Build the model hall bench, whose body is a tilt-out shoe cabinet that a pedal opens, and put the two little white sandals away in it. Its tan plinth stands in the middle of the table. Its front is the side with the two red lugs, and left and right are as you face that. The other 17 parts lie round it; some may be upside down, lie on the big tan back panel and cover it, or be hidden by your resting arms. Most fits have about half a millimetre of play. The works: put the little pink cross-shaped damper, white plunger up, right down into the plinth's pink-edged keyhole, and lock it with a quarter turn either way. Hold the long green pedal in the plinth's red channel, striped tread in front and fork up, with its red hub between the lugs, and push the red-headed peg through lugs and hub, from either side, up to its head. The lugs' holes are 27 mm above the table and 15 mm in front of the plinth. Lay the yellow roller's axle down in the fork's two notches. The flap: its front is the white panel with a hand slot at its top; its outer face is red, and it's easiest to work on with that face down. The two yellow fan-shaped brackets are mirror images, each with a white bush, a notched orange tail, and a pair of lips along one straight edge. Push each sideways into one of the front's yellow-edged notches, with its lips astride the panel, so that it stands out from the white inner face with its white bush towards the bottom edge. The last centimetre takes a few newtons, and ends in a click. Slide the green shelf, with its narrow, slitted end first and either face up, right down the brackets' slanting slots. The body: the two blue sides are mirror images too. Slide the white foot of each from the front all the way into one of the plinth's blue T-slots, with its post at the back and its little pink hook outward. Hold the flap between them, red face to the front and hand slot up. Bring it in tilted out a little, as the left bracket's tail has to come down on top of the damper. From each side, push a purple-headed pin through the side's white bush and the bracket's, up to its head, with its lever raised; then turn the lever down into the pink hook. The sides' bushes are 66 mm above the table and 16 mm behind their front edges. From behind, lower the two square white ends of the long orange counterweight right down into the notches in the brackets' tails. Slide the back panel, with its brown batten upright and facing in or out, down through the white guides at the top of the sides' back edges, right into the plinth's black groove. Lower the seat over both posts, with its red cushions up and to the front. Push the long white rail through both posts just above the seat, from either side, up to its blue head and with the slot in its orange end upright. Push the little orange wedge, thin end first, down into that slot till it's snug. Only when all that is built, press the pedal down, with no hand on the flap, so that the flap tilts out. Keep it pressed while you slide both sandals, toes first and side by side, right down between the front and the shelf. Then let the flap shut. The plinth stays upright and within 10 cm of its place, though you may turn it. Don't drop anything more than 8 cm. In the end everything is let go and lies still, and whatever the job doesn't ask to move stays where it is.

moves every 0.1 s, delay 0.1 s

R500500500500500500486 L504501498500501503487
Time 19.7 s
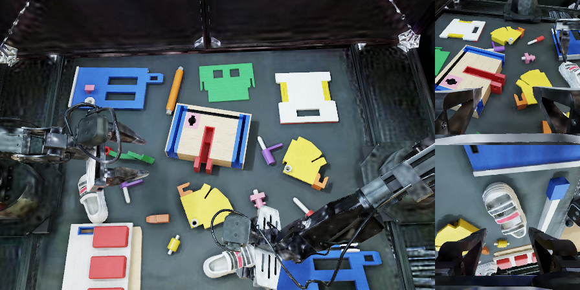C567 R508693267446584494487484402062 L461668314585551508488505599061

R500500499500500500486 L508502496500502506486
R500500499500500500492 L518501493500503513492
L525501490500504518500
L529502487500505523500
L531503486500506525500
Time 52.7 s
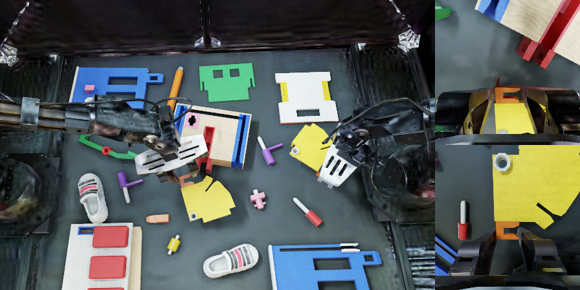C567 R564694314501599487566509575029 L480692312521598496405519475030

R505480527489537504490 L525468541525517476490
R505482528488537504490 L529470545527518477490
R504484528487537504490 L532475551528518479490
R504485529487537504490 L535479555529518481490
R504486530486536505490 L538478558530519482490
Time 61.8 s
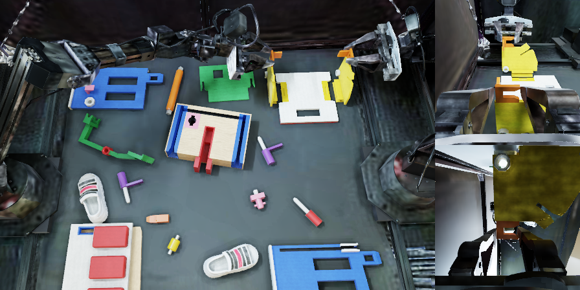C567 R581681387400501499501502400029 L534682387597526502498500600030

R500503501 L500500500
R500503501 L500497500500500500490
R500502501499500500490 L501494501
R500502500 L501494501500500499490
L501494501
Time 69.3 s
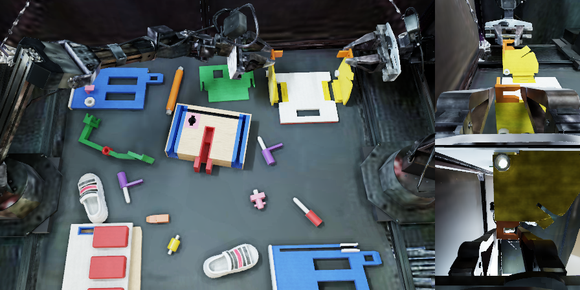C567 R581681388400500499501501400029 L534681388597524503498499600030

L499504498
L499504499
L500502499
L499504500
L500502499
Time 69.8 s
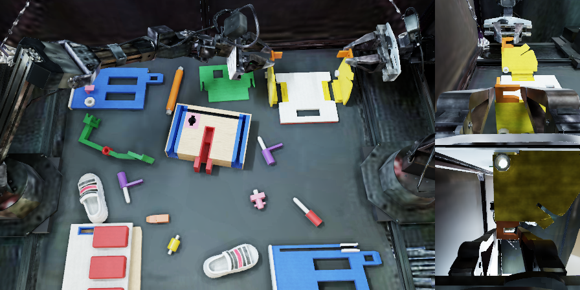C567 R581681388400500499501501400029 L534682387597526502498500600030

hold
L500503499
L499503500
L500502500
hold
L500503500
L499503500
L499502500
L500503499
L500503499
L500502499
L500502499
hold
L499502500
L500502499
hold
L500502499
hold
L499502501
L500502499
L499506499
L498510499
L498512497
L498515498
L498515496
L498509497
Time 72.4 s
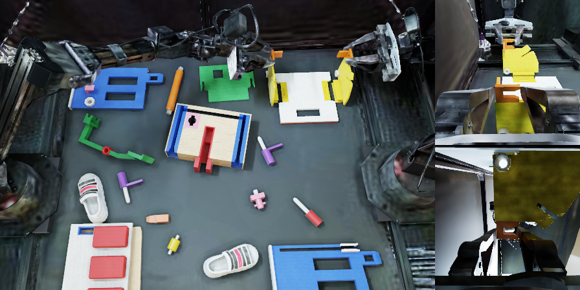C567 R581681388400500499501501400029 L534682388597524503497499600030

L499502499
L499502499
L500503497
L499503497
L500503498
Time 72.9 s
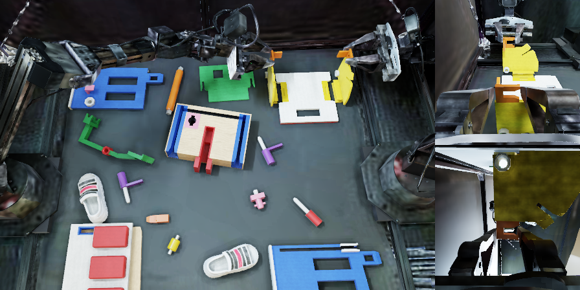C567 R581681388400500499501501400029 L534682388597525502497500600030

L500501498
L500503498
L499503499
L500502498
L500503498
L500503498
L499503498
L499504498
L500503498
L500503498
L500502498
L500502498
L500502498
L500503498
L500502498
L500502498
L500502498
L500501498
hold
L499502498
L500502498
R500500500 L501503497
R499500499499501500490 L502501497
R497499499 L502499496
R498499499 L502495497
R497498499 L503494497501501500490
R496498498 L503490498
R496498498 L503489497
R498497499 L503489497
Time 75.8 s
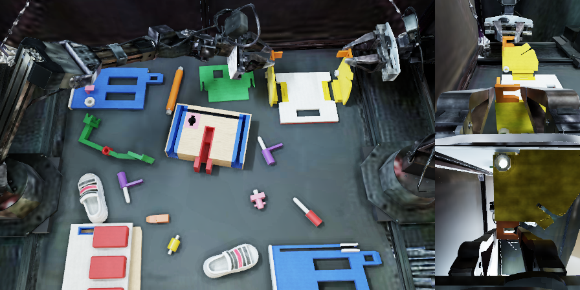C567 R580681388400500499501501400029 L534682388596526502498500600030

R499497499 L501490499
R499497499 L501490498
R499497499 L502490497
R499497499 L502490497
R499497499 L502491497
R499497499 L502491497
R499497499 L502491497
R499497499 L501490498
R499498499 L502490497
R499497499 L502491497
R499497499 L502490498
R499497499 L502490497
R499498499 L502490497
R499498499 L501490498
R499497499 L502490497
R499498499 L502490498
R500498499 L502490498
R500498499 L502491497
R500497499 L502490497
R499497499 L501491498
R499498499 L502491497
R499498498 L501491498
R499497499 L502491497
R499498499 L502492497
R499498499 L501490498
R500497499 L502491497
R499497498 L502491495
R499496498 L502493492501501499490
R499496498 L502491492
R499496498 L502492493
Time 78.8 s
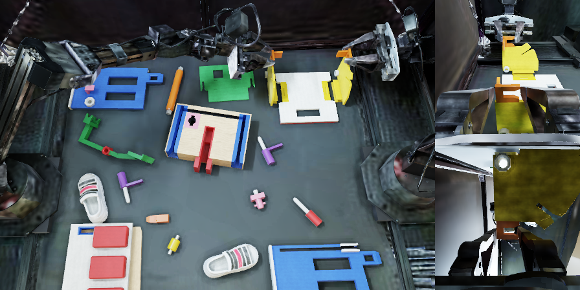C567 R580681388400501500500502400029 L534682388596527502498500600029

R499497499 L502491495
R499497499 L503489496
R499497499 L503489496
R499497498 L502488497
R499497498 L502489497
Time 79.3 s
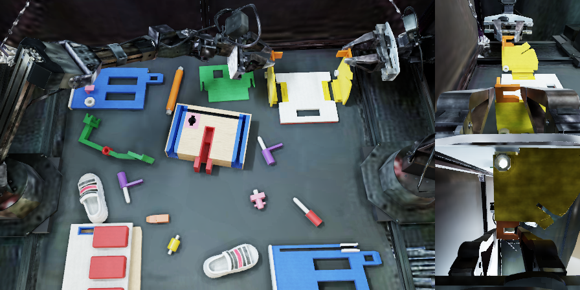C567 R580681388400501500500502400029 L534682388596527502498500600029

R500497499 L503489497
R499497499 L503488497
R499497499 L503489497
R500497499 L502489497
R499497499 L502490498
R500497499 L502489498
R499497499 L503489497
R500497499 L503488497
R499497498 L503489497
R500497499 L502489498
R500497499 L502489498
R500497499 L502491498
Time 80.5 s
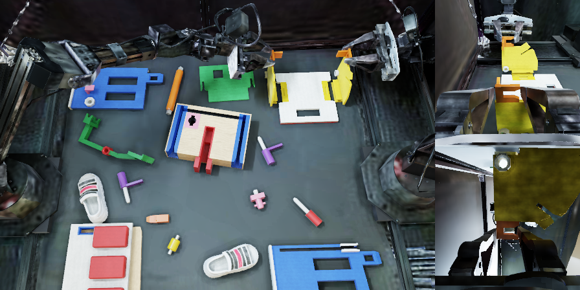C567 R580681388400501500500502400029 L534682388596527502498499600029

R500497498 L503492496
R499497498 L503492497
R499497499 L502493497
R499497499 L502493497
R500497499 L502494497
R499497498 L502493497
R499497499 L502493497
R500497499 L502493497
R500497499 L502493497
R500497499 L502494497
R499497498 L501494498
R499496498 L501500498
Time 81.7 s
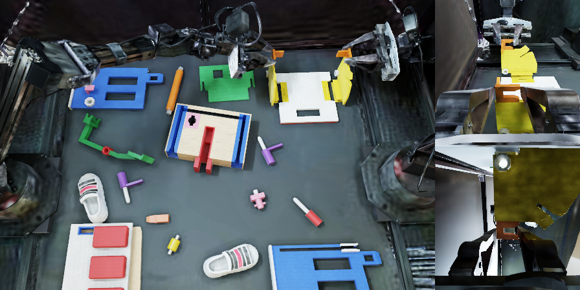C567 R580681388400501500501502400029 L535680387596526502498499600029

R499496498 L500505497
R499496498 L500508496
R498496497 L499510496
R497496497 L499509497
R499496498 L499508499
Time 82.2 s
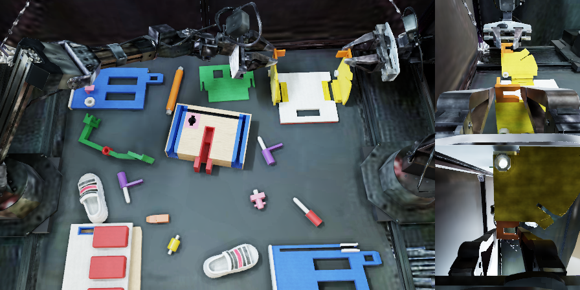C567 R580681387400501500500501400029 L535679387597525502498498600029

R500497499 L498506501
R501497500 L498503502
R501497500 L499503501
R501497499
R501497499
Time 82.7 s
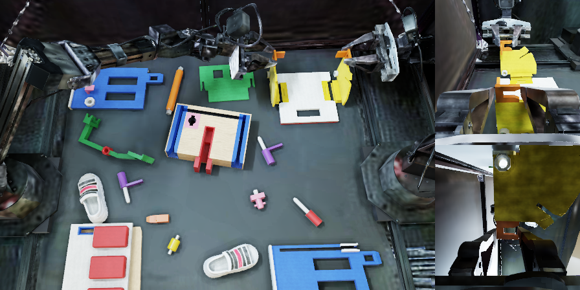C567 R579681387400501499501501400029 L535680386597526502499499600029

R501497500
R501497500
R501497499
R501497499
R501497500 L499501502
R501497499 L500502501
R501497500
R501497499
R501497500 L499503501
R501497500 L499503501
R501497500 L499502501
R500497499 L499503501
R501497499 L499502501
R501497500 L499502501
R501497499 L500502500
R501497499 L499503501
R501497500 L499502501
R501497499 L499503501
R501497500 L500503500
R501497500 L500503500
R501497499 L499503501
R500497499
R499497499 L498508503
R497497498 L498514506499499501490
R494497498 L498515505
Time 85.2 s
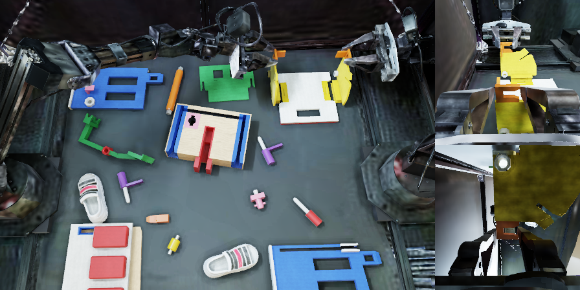C567 R579681387400501500500501400029 L535680386597525502499499600029

R493496499 L498514506
R492496498 L500508502500500500490
R492496498 L501504500
R492497499 L501503500
R491497498 L500505499
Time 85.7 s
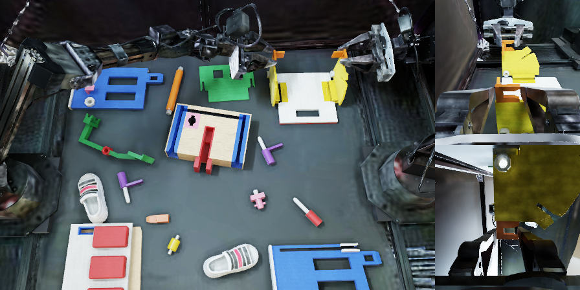C567 R577681387400501499501501400029 L535681387597525502498499600029

R492497499 L500504501
R492497499 L500504500
R494497499 L500505501
R495496499 L501504499
R498497500 L500505499
